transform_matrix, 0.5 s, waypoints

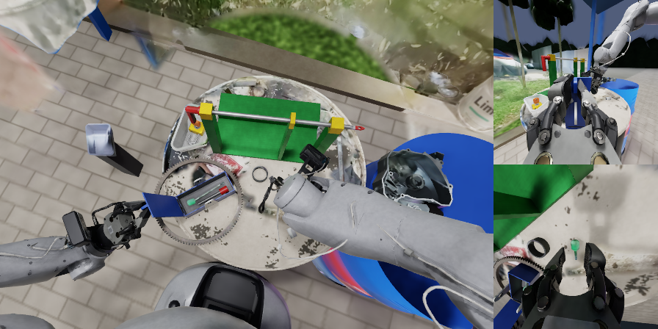R 416 -72 30, 31 7 -95, -35 -92 -18, 35. L 250 233 182, 61 -62 49, -71 -70 0, 6. Camera 233 -4 805, 27 8 -96, 28 -96 0
right matrix: 0.886 -0.346 0.310 0.416 -0.383 -0.921 0.068 -0.072 0.262 -0.179 -0.948 0.030; gripper: 0.035
left matrix: -0.341 -0.711 0.615 0.250 0.350 -0.703 -0.619 0.233 0.872 0.005 0.489 0.182; gripper: 0.006

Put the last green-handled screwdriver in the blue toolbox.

right matrix: 0.886 -0.344 0.310 0.420 -0.382 -0.922 0.067 -0.070 0.262 -0.178 -0.948 0.018; gripper: 0.036
left matrix: -0.342 -0.711 0.615 0.250 0.350 -0.703 -0.619 0.233 0.872 0.004 0.489 0.182; gripper: 0.000
